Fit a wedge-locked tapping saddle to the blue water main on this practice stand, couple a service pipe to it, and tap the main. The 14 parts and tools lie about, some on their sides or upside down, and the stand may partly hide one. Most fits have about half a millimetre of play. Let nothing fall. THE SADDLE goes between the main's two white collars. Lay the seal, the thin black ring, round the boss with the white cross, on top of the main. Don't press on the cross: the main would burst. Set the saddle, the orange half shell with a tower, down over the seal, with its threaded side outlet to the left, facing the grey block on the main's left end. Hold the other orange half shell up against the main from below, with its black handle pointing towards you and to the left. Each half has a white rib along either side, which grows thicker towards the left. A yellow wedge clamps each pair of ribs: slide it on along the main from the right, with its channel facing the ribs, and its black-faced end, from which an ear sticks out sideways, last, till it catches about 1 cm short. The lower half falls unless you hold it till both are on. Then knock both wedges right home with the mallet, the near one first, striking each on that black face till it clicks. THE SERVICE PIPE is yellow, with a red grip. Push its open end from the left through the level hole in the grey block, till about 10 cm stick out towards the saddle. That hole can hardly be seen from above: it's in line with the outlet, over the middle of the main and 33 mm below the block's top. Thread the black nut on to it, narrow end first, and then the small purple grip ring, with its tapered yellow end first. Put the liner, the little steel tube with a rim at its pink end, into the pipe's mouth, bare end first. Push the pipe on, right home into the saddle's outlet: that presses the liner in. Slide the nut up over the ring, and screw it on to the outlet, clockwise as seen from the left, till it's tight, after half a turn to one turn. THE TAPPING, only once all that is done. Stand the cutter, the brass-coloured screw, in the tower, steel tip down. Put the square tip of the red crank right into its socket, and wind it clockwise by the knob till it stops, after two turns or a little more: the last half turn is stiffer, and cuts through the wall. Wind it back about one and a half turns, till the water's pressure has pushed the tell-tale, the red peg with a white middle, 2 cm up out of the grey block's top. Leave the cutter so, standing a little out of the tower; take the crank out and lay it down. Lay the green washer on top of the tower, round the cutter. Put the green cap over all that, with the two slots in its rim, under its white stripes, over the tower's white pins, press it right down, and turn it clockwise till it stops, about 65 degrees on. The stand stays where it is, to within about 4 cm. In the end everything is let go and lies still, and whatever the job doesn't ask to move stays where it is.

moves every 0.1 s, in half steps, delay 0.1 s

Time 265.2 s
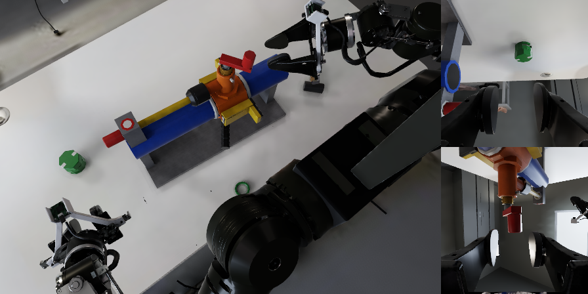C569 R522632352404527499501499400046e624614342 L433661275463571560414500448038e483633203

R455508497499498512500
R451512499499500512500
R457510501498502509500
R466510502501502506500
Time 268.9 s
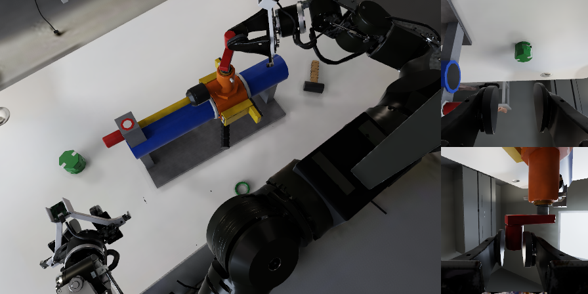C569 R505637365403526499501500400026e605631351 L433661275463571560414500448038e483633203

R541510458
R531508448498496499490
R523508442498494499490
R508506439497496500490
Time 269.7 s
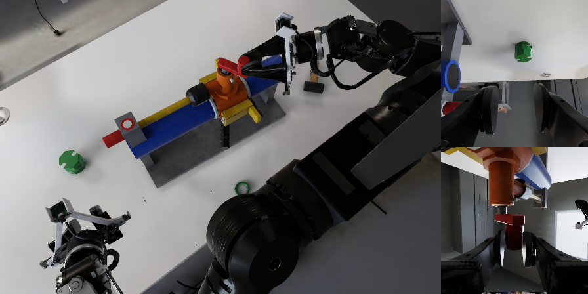C569 R508638347403524499501499400026e610632347 L433661275463571560414500448038e483633203

R457504464
R452504477498498499490
R450504490
R450504503501500498490
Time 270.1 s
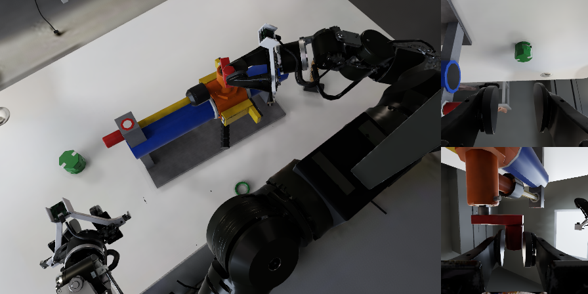C569 R501639344403524499501499400026e602638348 L433661275463571560414500448038e483633203

R451506513
R457506525
R462506534
R476508542498502496490
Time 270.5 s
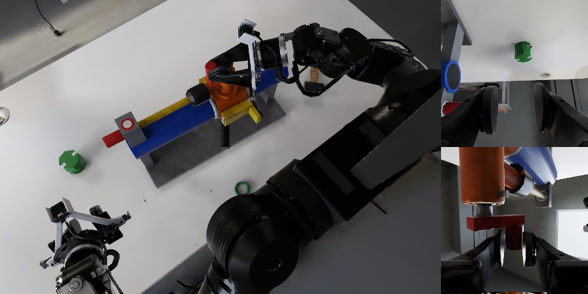C569 R491639349403524499501500400026e592640351 L433661275463571560414500448038e483633203

R485508551
R496508552
R504508558
R511504546501502498490
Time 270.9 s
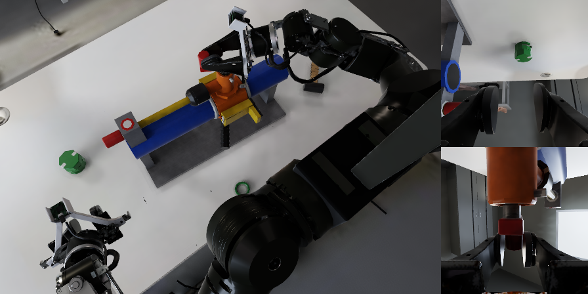C569 R489640355403525497503498400026e590639353 L433661275463571560414500448038e483633203

R515504536501502498490
R514506525
R512506521504504495490
R510506517504506495490
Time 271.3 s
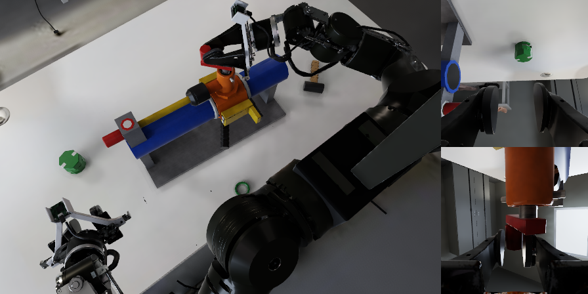C569 R490640358403524495505497400026e591638353 L433661275463571560414500448038e483633203

R508506516504504495490
R508506513504504495490
R508506513502504497490
R506506512
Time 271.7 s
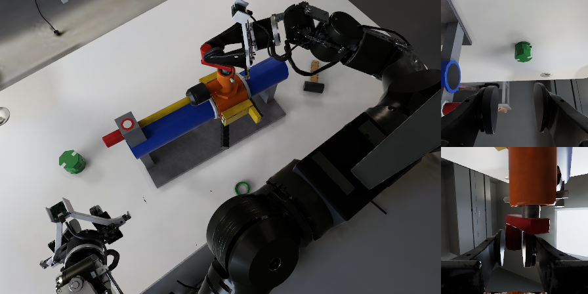C569 R490640359403524496504498400026e591638353 L433661275463571560414500448038e483633203

R504504508
R504504505
R502504504
hold
